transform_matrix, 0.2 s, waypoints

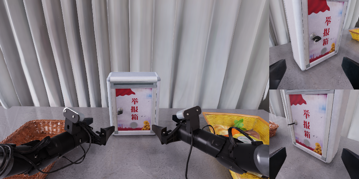R 464 -125 148, 81 58 -14, 58 -82 -2, 101. L 469 108 138, 81 -57 -16, -57 -82 3, 101. Camera 20 -5 461, 92 -2 -38, -2 -100 0
right matrix: 0.125 0.579 0.806 0.464 0.069 -0.815 0.575 -0.125 0.990 -0.016 -0.142 0.148; gripper: 0.101
left matrix: 0.146 -0.570 0.809 0.469 -0.069 -0.821 -0.566 0.108 0.987 0.027 -0.159 0.138; gripper: 0.101

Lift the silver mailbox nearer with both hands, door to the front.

right matrix: 0.040 0.578 0.815 0.476 0.044 -0.816 0.576 -0.124 0.998 0.012 -0.058 0.186
left matrix: 0.059 -0.587 0.807 0.479 -0.033 -0.809 -0.586 0.100 0.998 0.008 -0.068 0.178
